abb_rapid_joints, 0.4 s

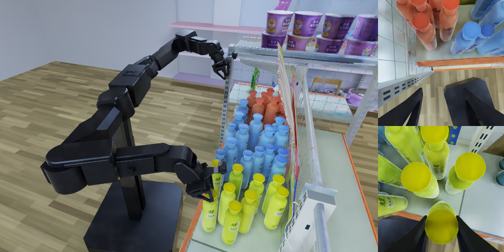R joints -101 89 102 -107 -90 -18 57, 512 -481 177, 54 0 -84, 1 -100 0, 39. L joints 117 -56 -99 115 104 41 -69, 560 238 300, 46 -14 -88, -29 -96 0, 55. Torso joints 40. Base. Camera 499 -961 770, -10 82 -56, 99 12 0
T_ROB_R: MoveAbsJ [-101.4,89.4,101.7,-107.3,-90.1,-17.6,57.2], vmax, fine, tool0;
T_ROB_R: g_MoveTo 38.8;
T_ROB_L: MoveAbsJ [117.2,-55.8,-99.3,114.6,104.3,41.4,-69.0], vmax, fine, tool0;
T_ROB_L: g_MoveTo 54.6;
Set_torso [40.0];
Set_base [0.0,0.0,0.0];

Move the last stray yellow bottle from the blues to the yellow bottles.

T_ROB_R: MoveAbsJ [-101.1,89.4,101.7,-107.3,-90.1,-17.6,57.4], vmax, fine, tool0;
T_ROB_R: g_MoveTo 53.8;
T_ROB_L: g_MoveTo 56.1;
